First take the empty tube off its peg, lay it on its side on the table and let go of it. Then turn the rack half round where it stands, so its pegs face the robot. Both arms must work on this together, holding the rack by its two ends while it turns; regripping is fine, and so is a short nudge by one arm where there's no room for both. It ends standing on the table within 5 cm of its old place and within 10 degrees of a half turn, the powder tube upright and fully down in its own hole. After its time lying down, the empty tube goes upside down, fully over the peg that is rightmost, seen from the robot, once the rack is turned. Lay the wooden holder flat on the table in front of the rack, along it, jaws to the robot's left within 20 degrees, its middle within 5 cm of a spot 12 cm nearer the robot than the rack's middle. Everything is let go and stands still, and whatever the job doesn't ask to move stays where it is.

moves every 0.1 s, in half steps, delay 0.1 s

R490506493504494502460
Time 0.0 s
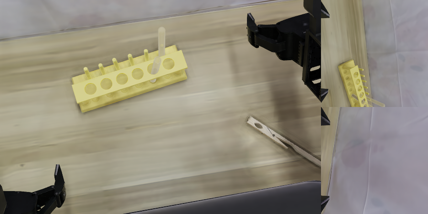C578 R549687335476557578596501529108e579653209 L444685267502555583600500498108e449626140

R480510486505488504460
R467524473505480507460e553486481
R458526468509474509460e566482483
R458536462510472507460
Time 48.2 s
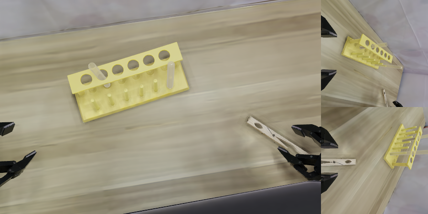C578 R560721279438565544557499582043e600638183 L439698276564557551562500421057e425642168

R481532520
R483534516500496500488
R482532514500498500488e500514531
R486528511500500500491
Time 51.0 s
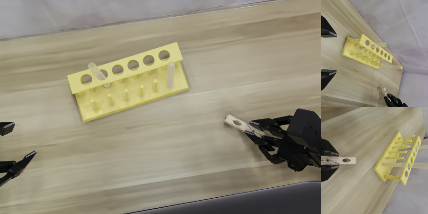C578 R542723285432564535546500589015e599643193 L439698276564557551562500421057e425642168

R435500511500478500490
R433500510500478500490
R432500507503478499490
R432502503500478500490
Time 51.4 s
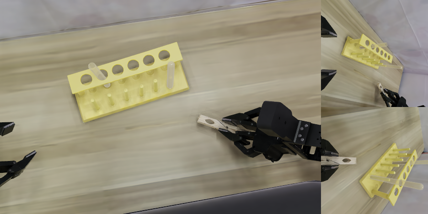C578 R529723286427564525532500595015e597647201 L439698276564557551562500421057e425642168

R431502500500478500490
R433502501502478501490
R433504496500476500490
R434504495500476500490
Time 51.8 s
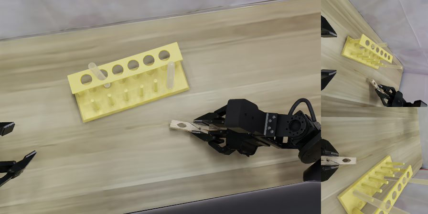C578 R515724285424564512516500599015e593650209 L439698276564557551562500421057e425642168

R435502493502476501490
R434504490502476501490
R435506488501478498490
R435504488501478498490e477504551
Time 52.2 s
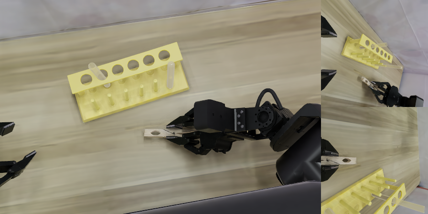C578 R502725282423564500500500600015e587652217 L439698276564557551562500421057e425642168

R435504487500476500490e477502556
R444506491502478501490
R461502494502486501490
R469506496501490498490
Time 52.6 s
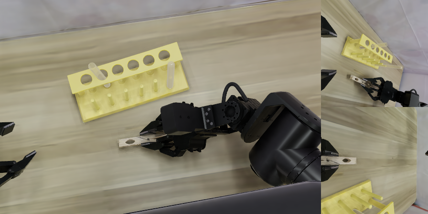C578 R490726279424564489485500599015e582653226 L439698276564557551562500421057e425642168

R471508495501490498490
R471506495500490500490e488496534
R479508497500492500490e495494533
R488510501
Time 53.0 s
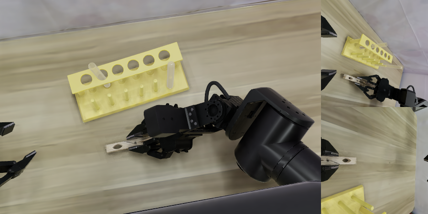C578 R484727278425564484479500598015e579653230 L439698276564557551562500421057e425642168

R491512500
R489512499
R489512499
R490510502e498496523
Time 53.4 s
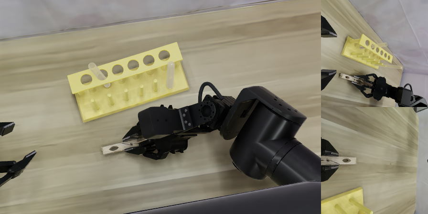C578 R482730277425564483477500597015e577652233 L439698276564557551562500421057e425642168

R495508502e504494524
R503506504501496498526
R501502503501498498526
R501500503500500500520
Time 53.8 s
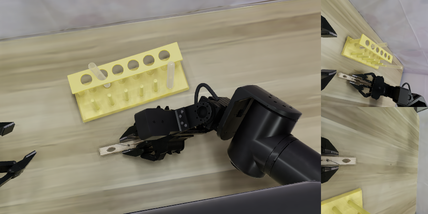C578 R481731277426564482477500597026e577652235 L439698276564557551562500421057e425642168

R499500502500500500506
hold
hold
hold
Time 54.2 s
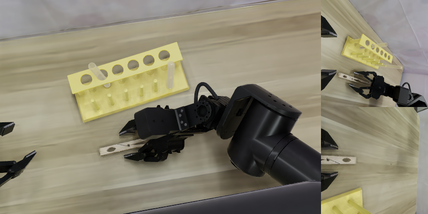C578 R481731277426564482476500597039e578652235 L439698276564557551562500421057e425642168

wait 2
R510478503
R520456505
R533428509
R542412509
R538420509
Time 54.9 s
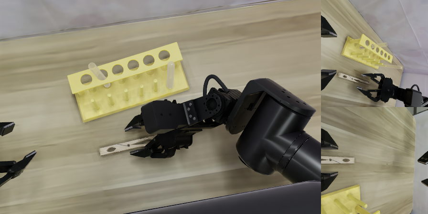C578 R486721278426565482476500597040e584651234 L439698276564557551562500421057e425642168

R530436508
R514466502
R505488503
hold
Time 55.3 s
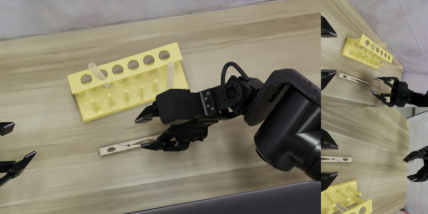C578 R490710280426565482476499597040e591649232 L439698276564557551562500421057e425642168

hold
hold
hold
hold
